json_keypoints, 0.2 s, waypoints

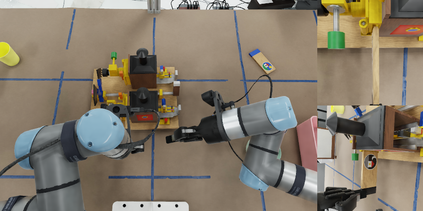R 304 -57 185, -8 81 -58, 6 -57 -82, 1. L 277 82 130, 1 -1 -100, 3 -100 1, 8. Camera 187 -18 796, 35 -1 -94, 0 -100 1
{"right": {"points": [314.1, -155.0, 254.0, 303.5, -51.5, 193.3, 304.7, -63.3, 176.4]}, "left": {"points": [275.6, 83.2, 250.2, 276.9, 67.9, 130.4, 276.1, 96.1, 130.1]}}

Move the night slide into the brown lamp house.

{"right": {"points": [315.4, -155.0, 254.4, 304.2, -51.4, 194.0, 305.5, -63.4, 176.8]}, "left": {"points": [282.6, 83.6, 249.5, 284.0, 72.2, 129.6, 283.4, 92.3, 129.4]}}
